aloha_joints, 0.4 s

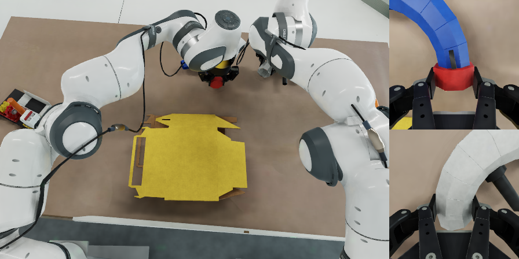R joints 21 43 -13 -71 10 113 50, 723 -238 44, -1 -1 -100, -67 -74 1, 49. L joints -13 59 -51 -61 49 106 -61, 641 -48 47, 11 1 -99, 11 -99 1, 48. Camera 8 1 965, 43 2 -90, 7 -100 2
[-0.222, 1.025, -0.896, -1.057, 0.854, 1.848, -1.066, 0.55, 0.372, 0.755, -0.232, -1.245, 0.176, 1.970, 0.881, 0.56]

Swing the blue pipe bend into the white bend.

[0.040, 0.899, -1.076, -1.292, 0.734, 1.965, -0.907, 0.09, 0.323, 0.596, -0.188, -1.356, 0.328, 1.990, 0.941, 0.10]
